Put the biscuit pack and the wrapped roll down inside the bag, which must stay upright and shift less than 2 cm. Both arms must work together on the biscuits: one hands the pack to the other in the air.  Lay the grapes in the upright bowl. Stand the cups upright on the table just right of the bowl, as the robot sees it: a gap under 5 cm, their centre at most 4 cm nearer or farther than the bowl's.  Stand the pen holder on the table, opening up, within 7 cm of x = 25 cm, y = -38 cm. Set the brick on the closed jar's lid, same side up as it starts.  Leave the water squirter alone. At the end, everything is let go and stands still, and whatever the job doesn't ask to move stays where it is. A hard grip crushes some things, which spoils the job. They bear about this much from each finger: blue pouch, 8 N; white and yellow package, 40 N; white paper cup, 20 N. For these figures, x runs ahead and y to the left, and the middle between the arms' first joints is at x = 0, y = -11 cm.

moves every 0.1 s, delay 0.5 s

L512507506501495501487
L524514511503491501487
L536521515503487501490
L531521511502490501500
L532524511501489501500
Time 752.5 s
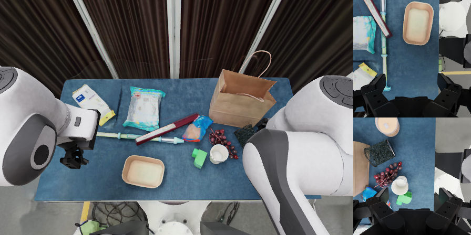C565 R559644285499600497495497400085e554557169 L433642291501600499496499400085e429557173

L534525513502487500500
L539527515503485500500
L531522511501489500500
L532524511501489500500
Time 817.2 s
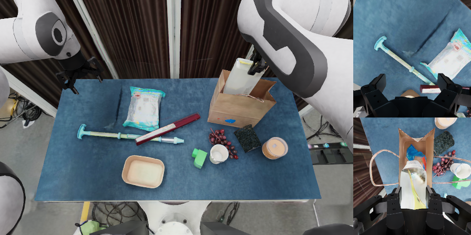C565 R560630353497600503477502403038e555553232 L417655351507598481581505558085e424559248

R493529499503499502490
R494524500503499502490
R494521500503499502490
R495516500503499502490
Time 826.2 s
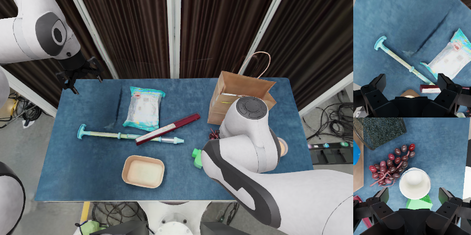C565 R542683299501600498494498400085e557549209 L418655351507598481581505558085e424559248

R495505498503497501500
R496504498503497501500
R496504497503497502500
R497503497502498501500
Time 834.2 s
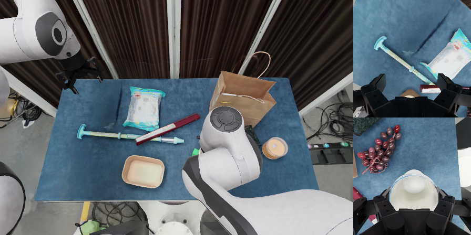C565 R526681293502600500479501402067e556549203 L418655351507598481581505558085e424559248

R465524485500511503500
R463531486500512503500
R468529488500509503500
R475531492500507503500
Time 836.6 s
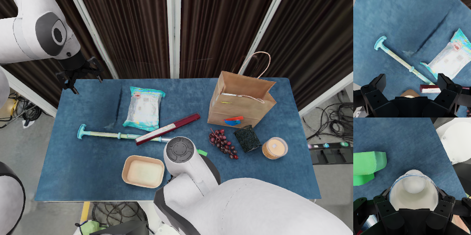C565 R501700281500600499450500413067e544551220 L418655351507598481581505558085e424559248

hold
hold
hold
R500499499500500500510
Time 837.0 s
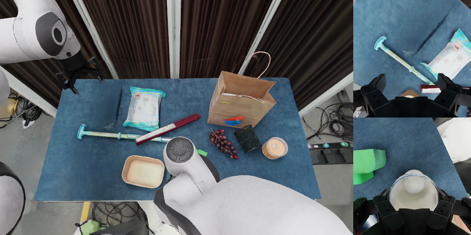C565 R500701281500600500450500414067e544551221 L418655351507598481581505558085e424559248

R501499499500500500510
R501499500500500500507
hold
R501478500
R501457500
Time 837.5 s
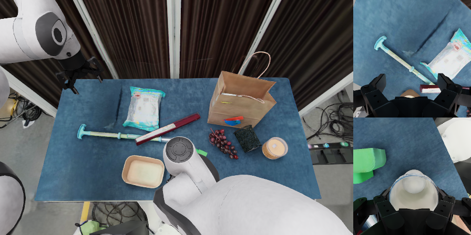C565 R500701281500600500450500413068e543551222 L418655351507598481581505558085e424559248

R502458499
R502466497
R504480495
R505491493
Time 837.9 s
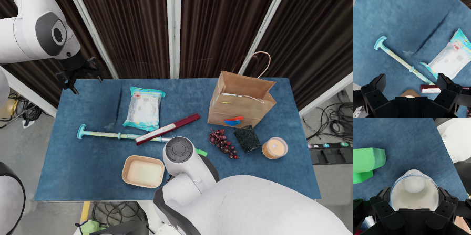C565 R500701282500600500450500413077e544551221 L418655351507598481581505558085e424559248

R506497492
R506499492
R505498493
R503497496
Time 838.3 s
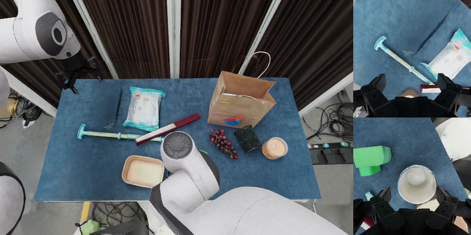C565 R499693283500600501449501414077e547550214 L418655351507598481581505558085e424559248

R502497498
R501498499
hold
hold
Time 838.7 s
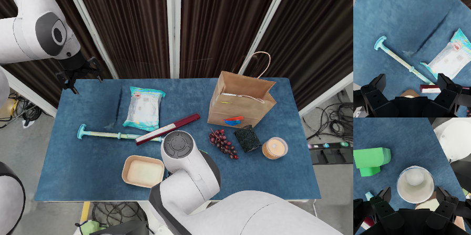C565 R500691282500600500449500414077e547549212 L418655351507598481581505558085e424559248

hold
hold
hold
R511496507500499500500
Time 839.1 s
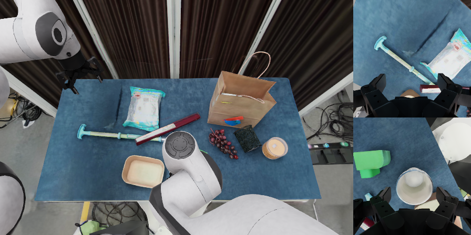C565 R500690281500600500450500413077e548549210 L418655351507598481581505558085e424559248

R523491514500498500500
R530487518500497500500
R538490522501497500500
R540494523501497499500
R539499522501497499500
R530501516500497498500
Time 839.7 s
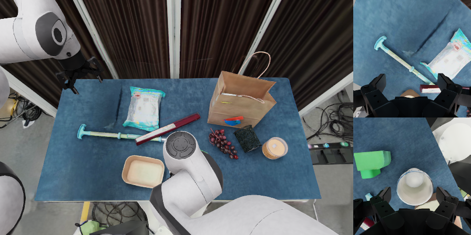C565 R501690282500600500451499413077e549549210 L418655351507598481581505558085e424559248

R524506513500497498500
R520510511500497498500
R518513511501497498500
R517515511501498498500
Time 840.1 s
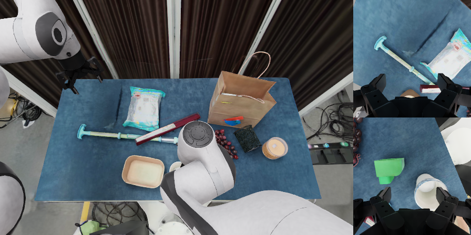C565 R511687287499600500453499412077e551549208 L418655351507598481581505558085e424559248

R515515512
R513514513
R512513513502498499500
R512512513502498499500
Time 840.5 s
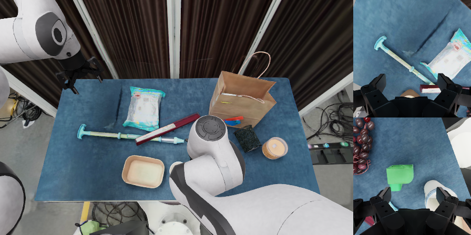C565 R517688290499600499455499411077e552549209 L418655351507598481581505558085e424559248

R512512513
R510511512
R508509511
R506508510
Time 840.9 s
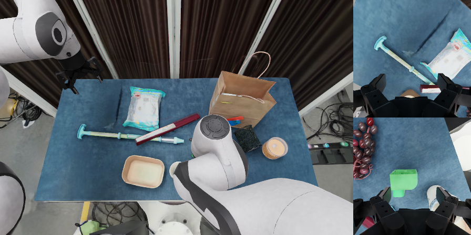C565 R521690291499600498456498410077e552549211 L418655351507598481581505558085e424559248

R505507510
R505506510
R505506510
R504506508
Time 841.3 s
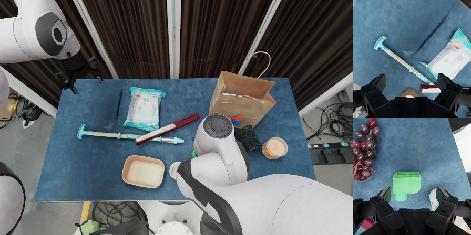C565 R523692292499600498456498410077e552549213 L418655351507598481581505558085e424559248

R502504506
R500502504
R498500503
R497499502
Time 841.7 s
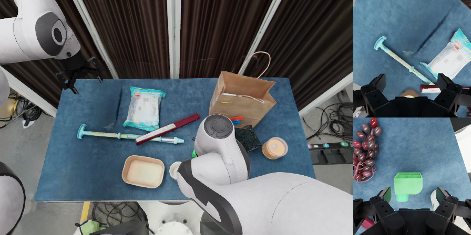C565 R523692293499600499457499410077e551549214 L418655351507598481581505558085e424559248

R498498501
hold
hold
hold
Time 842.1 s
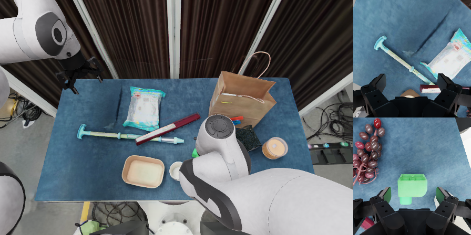C565 R525694294500600500457500410077e551550216 L418655351507598481581505558085e424559248

hold
R500512499
R499522500
R499529501
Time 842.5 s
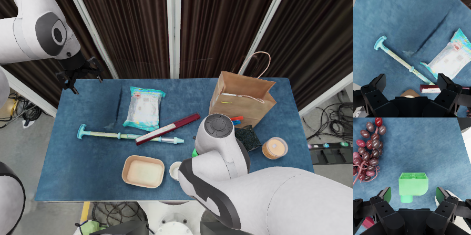C565 R524694295500600500457500409077e551550217 L418655351507598481581505558085e424559248

R499526500
R500524500
R499520501
R499518502
R499515503
R499514503
R499513503
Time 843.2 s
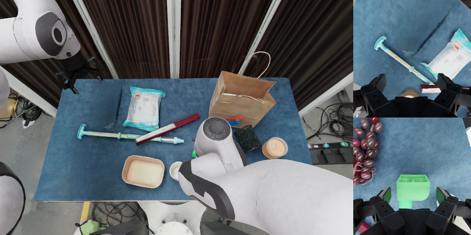C565 R524700294500600500458500409077e549551223 L418655351507598481581505558085e424559248

R499512503
R500512503
R500510502
R500507502
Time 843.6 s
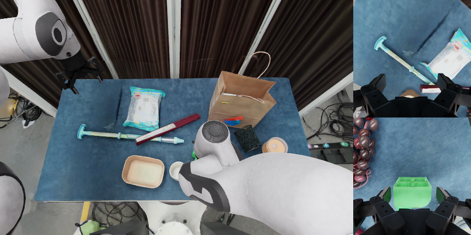C565 R524705294500600500458500409077e548552228 L418655351507598481581505558085e424559248

R500504502
R500502503
R500501503
R501501502
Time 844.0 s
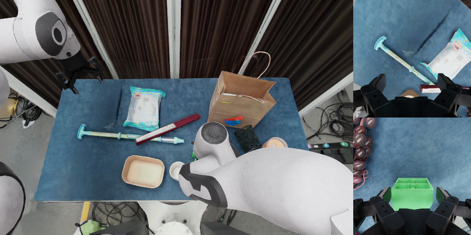C565 R524708294500600500458500409077e547554232 L418655351507598481581505558085e424559248

R501501501
hold
hold
hold
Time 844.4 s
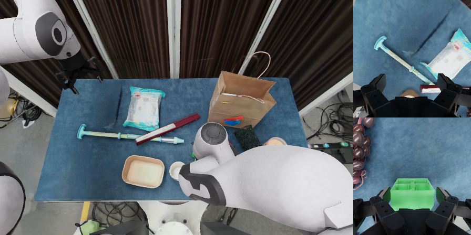C565 R524709294500600500457500410077e546554233 L418655351507598481581505558085e424559248

hold
hold
hold
hold
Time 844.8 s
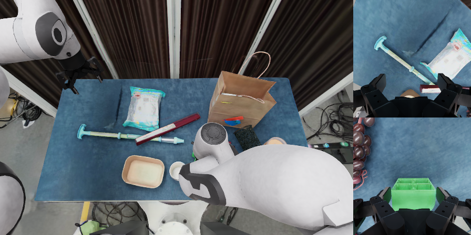C565 R524709295500600500457500410077e546554234 L418655351507598481581505558085e424559248

R499500500500500500460
R499500500500500500460
R500500500500500500460
R500500500500500500465
R500500499500500500472
R500500499500500500472
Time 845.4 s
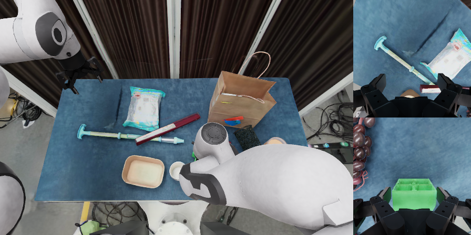C565 R524709295500600500457500410075e546554234 L418655351507598481581505558085e424559248

R501477499500501500472
R502454499
R502455499
R502462497
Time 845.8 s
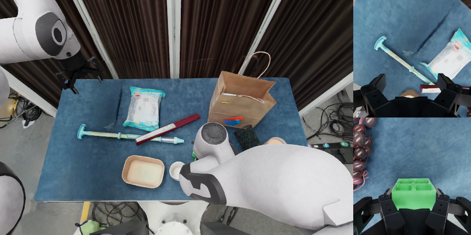C565 R524709295500600500457500410058e546554233 L418655351507598481581505558085e424559248

R502475494
R502487491
R503494489
R503496488
R502495491
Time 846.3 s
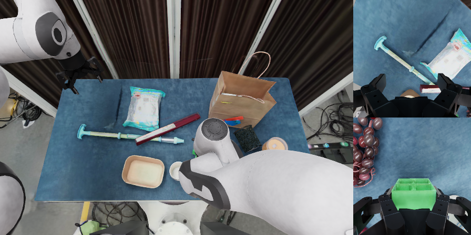C565 R524702297500600501456501410058e548552228 L418655351507598481581505558085e424559248

R501495494
R500495497
R499497499
hold
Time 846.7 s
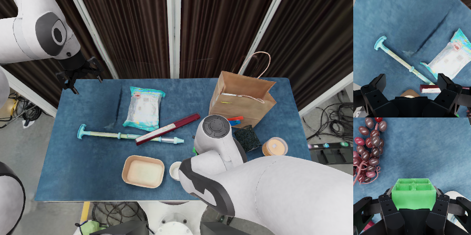C565 R524699297500600501456501410058e549551223 L418655351507598481581505558085e424559248

hold
R501502501
R501502501
R501502501
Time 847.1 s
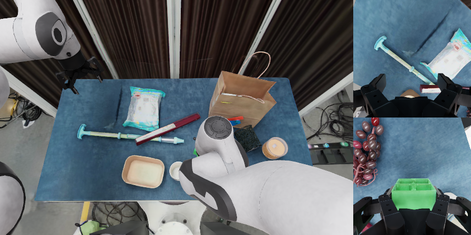C565 R525698295500600500456500410058e550551221 L418655351507598481581505558085e424559248

R501502501
R501502502
R501502501
R500502501
R500502501
R499502501
R499501501
hold
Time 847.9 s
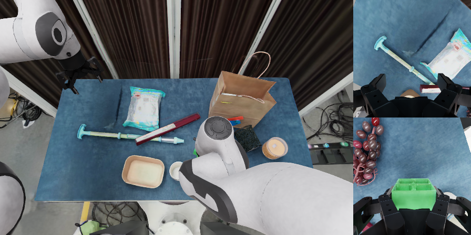C565 R525697295500600500456500410058e550550220 L418655351507598481581505558085e424559248

R499500502
R499500502
R499500502
R516484504500502500490
R533468506500504500490
R545463507500505500490
R550461506501505500490
R549465503501504500490
R534475498
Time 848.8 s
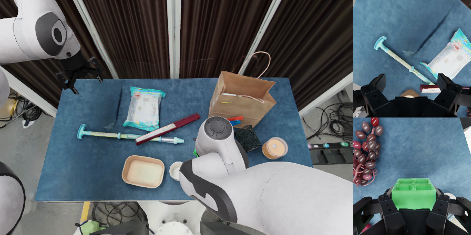C565 R525697294500600500456500410058e550550220 L418655351507598481581505558085e424559248

R534482497500502500490
R537486497500502499490
R545488498500503499490
R537490497
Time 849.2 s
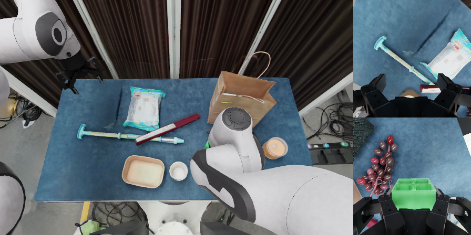C565 R537690298500600500451500413058e553549214 L418655351507598481581505558085e424559248

R538491498
R540492499500502499490
R545493500
R536493500499502499490
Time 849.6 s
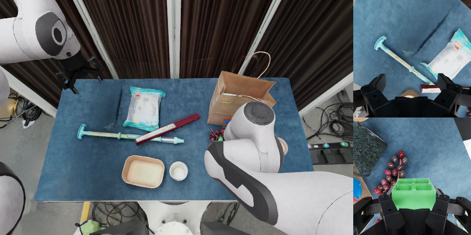C565 R547685299499600500448500414058e556549209 L418655351507598481581505558085e424559248

R538494501499502499490
R539495502499502499490
R545496503499502499490
R537498502
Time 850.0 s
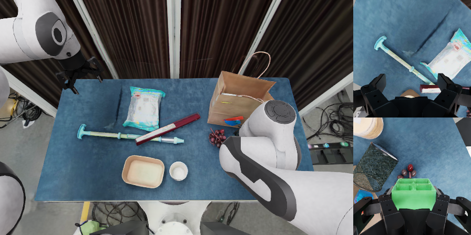C565 R559684300499600501446500416058e557549208 L418655351507598481581505558085e424559248

R539498503498502499490
R540499504498502499490
R546498505498503499490
R537499503498502499490
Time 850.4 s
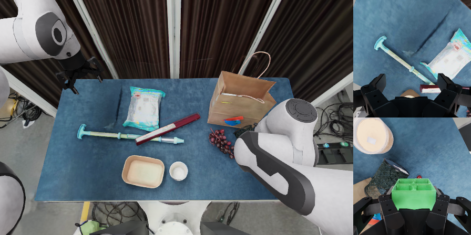C565 R571683300499600501443501418058e559549208 L418655351507598481581505558085e424559248

R539499503498502499490
R540500504498502499490
R541499505498502499490
R536500504498502499490
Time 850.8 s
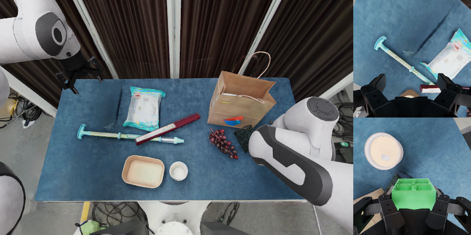C565 R582683301499600502440501420058e560549209 L418655351507598481581505558085e424559248

R527508503
R517514502
R511518502498501500490
R508518503
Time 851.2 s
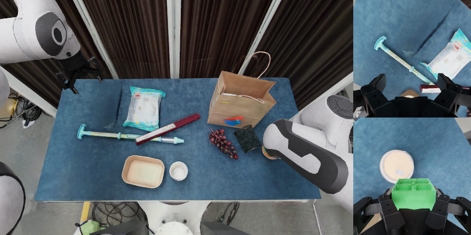C565 R594682303500600502438501421058e562549213 L418655351507598481581505558085e424559248

R508515504
R508513504
R509510504
R509509504
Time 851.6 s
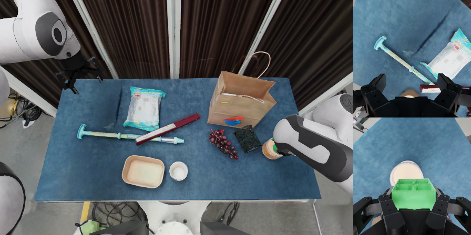C565 R602684303500600500437500422058e564550217 L418655351507598481581505558085e424559248

R509509504501501500490
R507508504
R506506504
R505503504
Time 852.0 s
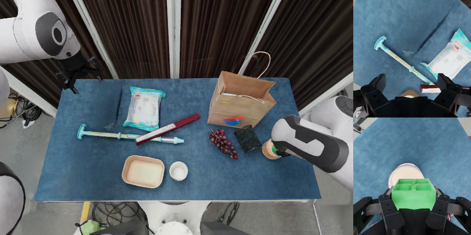C565 R603689303500600499436499423058e564551222 L418655351507598481581505558085e424559248

R504501504
R504500504
R504500503
R503500502
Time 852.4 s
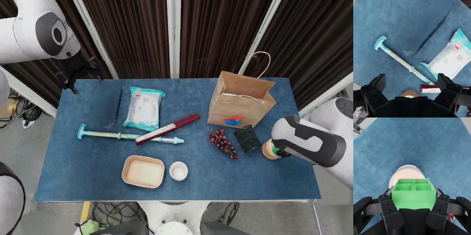C565 R604691303499600499436498423058e565552225 L418655351507598481581505558085e424559248

R501500502
R500500501
R498500501
R498500501
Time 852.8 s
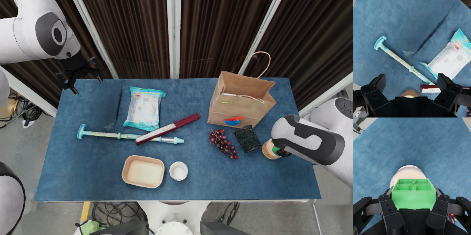C565 R605692303499600499436499423058e565552226 L418655351507598481581505558085e424559248

R498500501
hold
hold
hold
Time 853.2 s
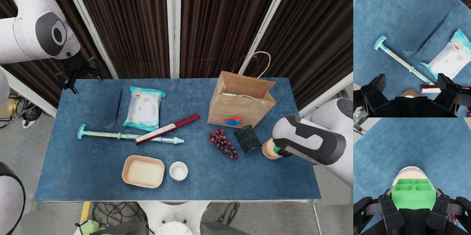C565 R606691303500600500436500423058e565552226 L418655351507598481581505558085e424559248

hold
R500500500500501500516
R500500500500501500516
R500500500500500500516
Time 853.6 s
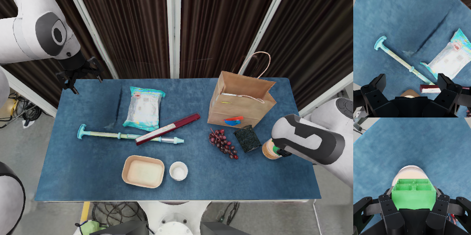C565 R605692304500600500436500423058e565552226 L418655351507598481581505558085e424559248

R500500500500500500509
R500479500
R500459500
R499460498
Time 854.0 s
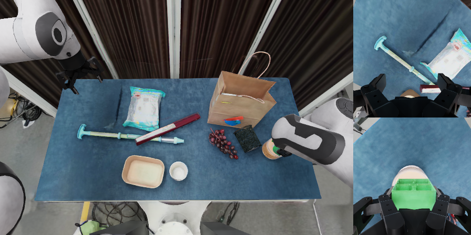C565 R605692304500600500436500423061e565552226 L418655351507598481581505558085e424559248

R498467495
R497480491
R497490489
R497495489
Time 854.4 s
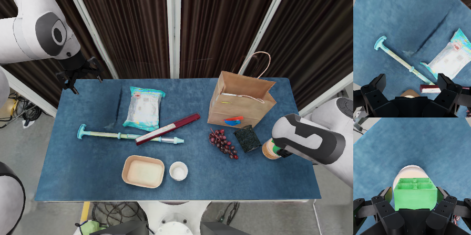C565 R606690304500600500436500423074e565552225 L418655351507598481581505558085e424559248

R498496491
R498497494
R499497495
R499498497
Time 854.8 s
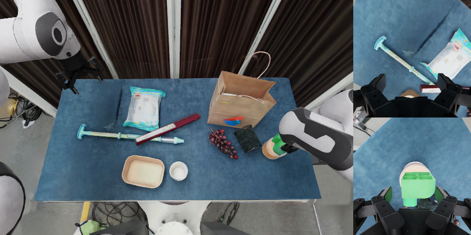C565 R606682306500600502436501423074e564551220 L418655351507598481581505558085e424559248

hold
hold
hold
hold
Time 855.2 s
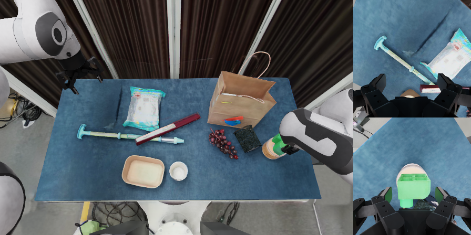C565 R606681304500600499436499423074e564550218 L418655351507598481581505558085e424559248

R502501500
hold
hold
hold
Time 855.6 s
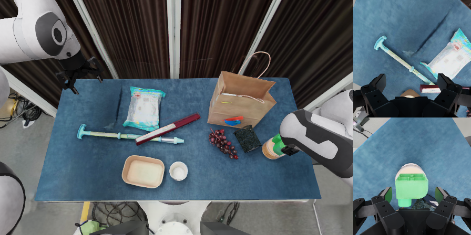C565 R605681304500600500436500423074e564550217 L418655351507598481581505558085e424559248

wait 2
R492492490499505495511
R485482478498511490511
R469480479499515488508
R456479484501516487500
R460483490502513490500
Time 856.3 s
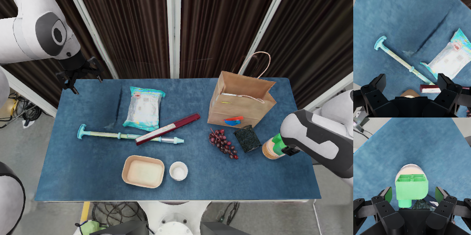C565 R605681303500600500435500424074e564550216 L418655351507598481581505558085e424559248

R460491498501513490500
R462498504501514489500
R468502507501512491500
R467509512501513490500
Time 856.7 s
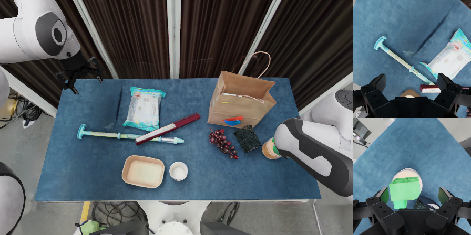C565 R602678300509599496429504430085e562549211 L418655351507598481581505558085e424559248

R467515516501514489500
R472517517500512490500
R473522522500512490500
R475523526500512490500
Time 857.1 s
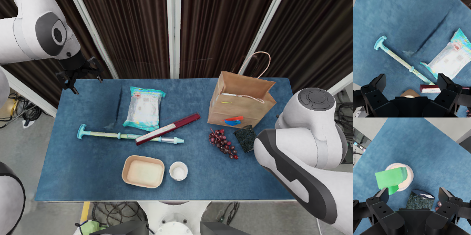C565 R589675300520598496421514440085e558549205 L418655351507598481581505558085e424559248

R477523528500512490500
R482518523500508493500
R484517522500507495500
R487515519500506495500
